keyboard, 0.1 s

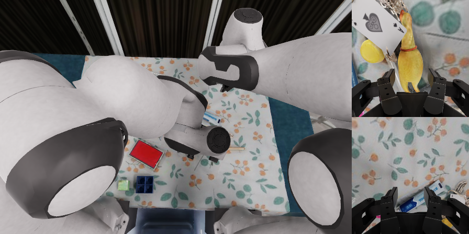R 186 698 415, 0 100 0, 54 0 -84, 45. L 85 825 210, -11 97 23, -41 17 -89, 56. Camera 851, 2 93 36, 100 -2 0

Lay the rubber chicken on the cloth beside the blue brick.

R> x1 L> x40
